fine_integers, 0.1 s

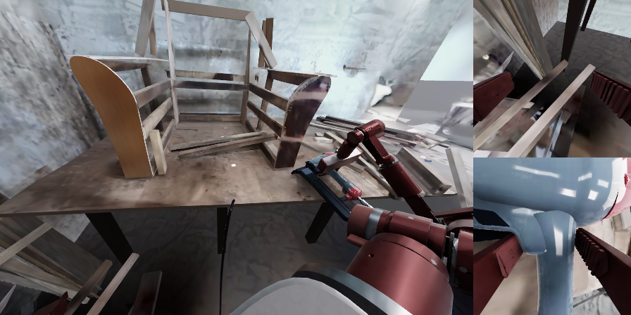R 302 -826 56, 21 -49 -85, -40 -83 38, 56. L 615 394 -289, 75 0 -66, -2 -100 -2, 92. Base. Head -36 33. Camera 87 -31 508, 67 -52 -53, -58 -81 6
30199,-82560,5629,25973,-4810,4266,5553,61540,39378,-28909,-28531,441,-12935,9200,0,0,0,-6273,5738

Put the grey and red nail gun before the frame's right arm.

30616,-83433,5426,26048,-4391,4380,1430,61538,39383,-28909,-28536,455,-12939,9200,-10,-1,0,-6261,5740
